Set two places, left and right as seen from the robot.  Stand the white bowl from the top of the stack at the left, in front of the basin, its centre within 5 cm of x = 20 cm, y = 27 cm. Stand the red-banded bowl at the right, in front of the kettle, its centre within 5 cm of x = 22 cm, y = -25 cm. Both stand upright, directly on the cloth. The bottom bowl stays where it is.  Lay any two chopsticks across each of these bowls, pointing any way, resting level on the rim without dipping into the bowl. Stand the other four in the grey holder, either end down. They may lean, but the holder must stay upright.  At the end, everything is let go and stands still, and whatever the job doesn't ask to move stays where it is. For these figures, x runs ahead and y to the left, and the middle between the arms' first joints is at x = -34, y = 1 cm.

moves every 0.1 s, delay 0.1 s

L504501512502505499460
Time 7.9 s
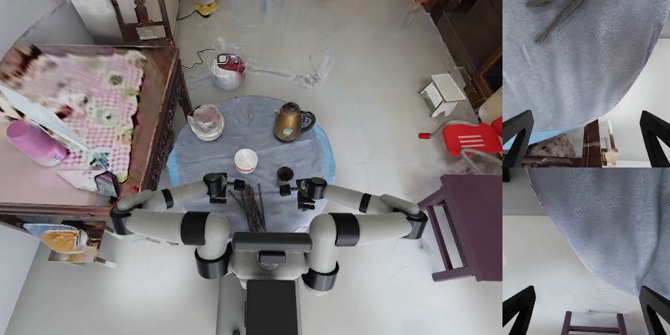C562 R555773358499600496501504600089e611686309 L465772364499600502502502400090e411685310

L509504522503509498460
L512504531505512498460
L516504533506514498470
L514503527504511498486e507503514
L513504527504511498500e508504514
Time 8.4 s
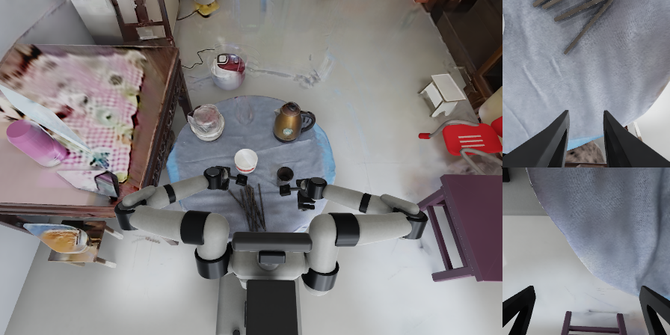C562 R555773358499600496501504600089e611686309 L468774377501600508486509401026e413688314

L514503532506513498500
L514504527505512498500
L514505528505512497500
L515510529505513497500
L513509525504510498500
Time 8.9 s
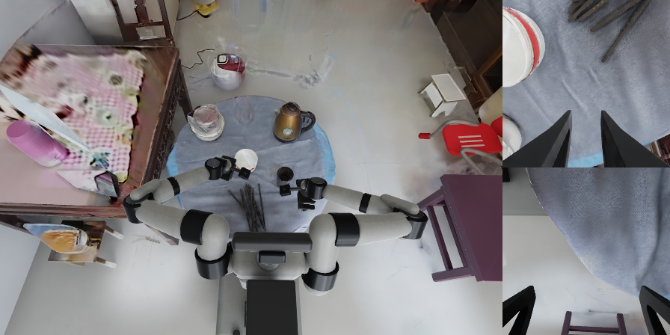C562 R555773358499600496501504600089e611686309 L473775392506598516466517407024e416691320

L514510524504511498500
L515510525505512497500
L512511523504510497500
L510508512502507498500
L509508509502505499500
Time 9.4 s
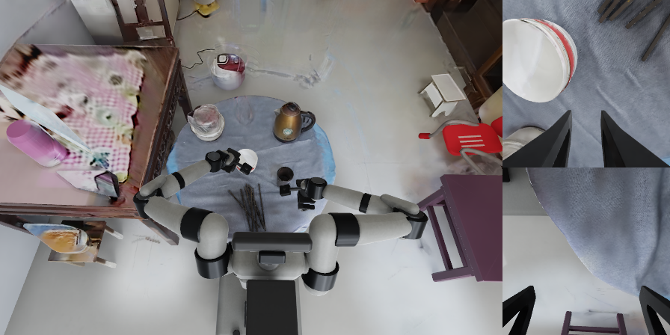C562 R555773358499600496501504600089e611686309 L477779404512597521451524416024e420697326

L508510509502504498500
L508511509501503498500
L507510506501503499500
L508507505501503499500
L506505504
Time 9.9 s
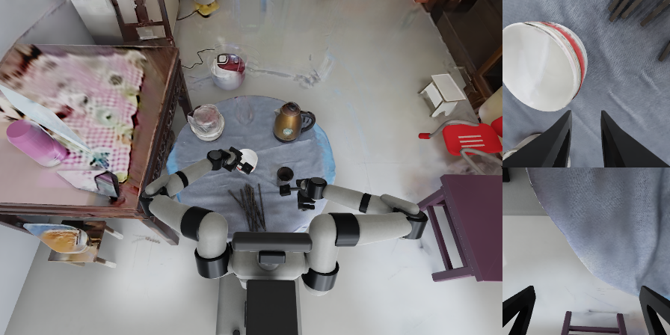C562 R555773358499600496501504600089e611686309 L479783408513596523447526419024e422701329

L505505504501502498500
L505505503
L505506503
L506505503501502499500
L505503502
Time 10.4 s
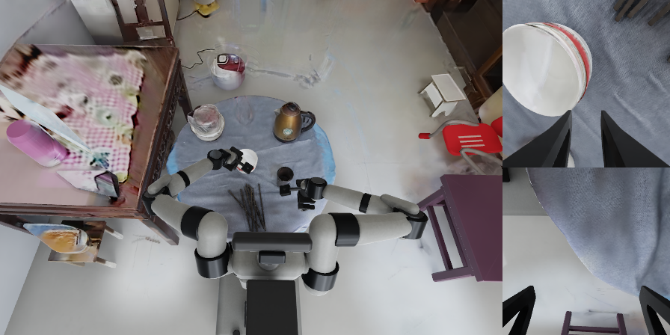C562 R555773358499600496501504600089e611686309 L480785410515596523446527420024e424703330

L504502500
L503501500
L503501500
L503501500
L502501500
hold
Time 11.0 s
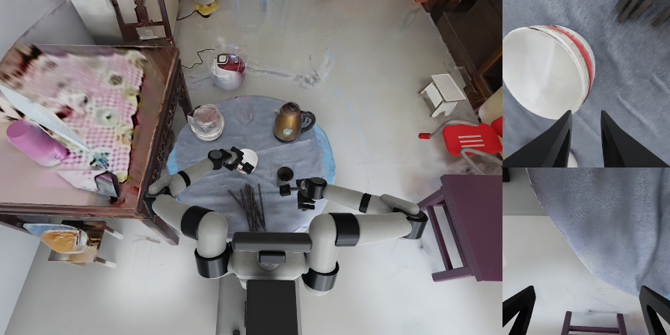C562 R555773358499600496501504600089e611686309 L481785410515596524445528421024e424704330

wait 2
L502506502
L504511504
L506514503
L506511502
Re496490502 L504510503
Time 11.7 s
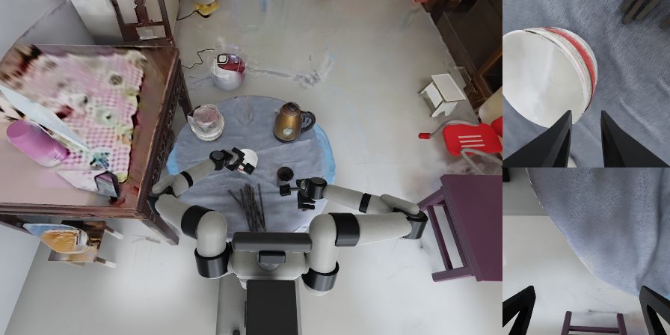C562 R555773358499600496501504600089e611686309 L482790412515596524445528421024e426706332

Re495488503 L503512504
R499498503 L503515503
R497499502 L504513501
L503510501
L503508502
